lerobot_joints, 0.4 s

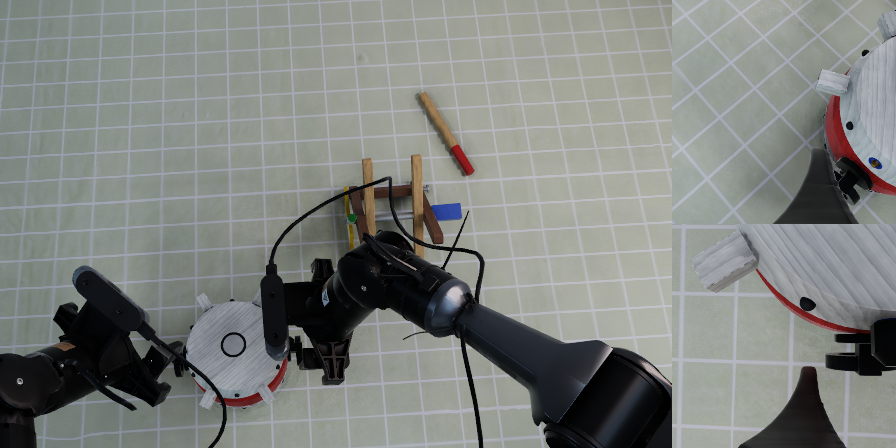R joints 48 110 -85 21 56 -56, 242 66 83, -9 34 -94, 100 6 -8, 52. L joints 13 58 -40 -37 58 69, 234 232 170, 44 -43 -79, -66 -75 4, 51. Camera -5 42 1074, 37 -2 -93, -4 -100 0
{"right_j1.pos": 47.7, "right_j2.pos": 110.3, "right_j3.pos": -84.9, "right_j4.pos": 21.3, "right_j5.pos": 56.0, "right_j6.pos": -55.7, "right_grip.pos": 52, "left_j1.pos": 13.2, "left_j2.pos": 57.8, "left_j3.pos": -40.4, "left_j4.pos": -37.3, "left_j5.pos": 58.5, "left_j6.pos": 68.7, "left_grip.pos": 51}

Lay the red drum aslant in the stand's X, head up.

{"right_j1.pos": 47.6, "right_j2.pos": 110.9, "right_j3.pos": -85.1, "right_j4.pos": 21.4, "right_j5.pos": 56.0, "right_j6.pos": -55.4, "right_grip.pos": 52, "left_j1.pos": 8.4, "left_j2.pos": 70.4, "left_j3.pos": -41.2, "left_j4.pos": -26.6, "left_j5.pos": 58.1, "left_j6.pos": 99.9, "left_grip.pos": 52}
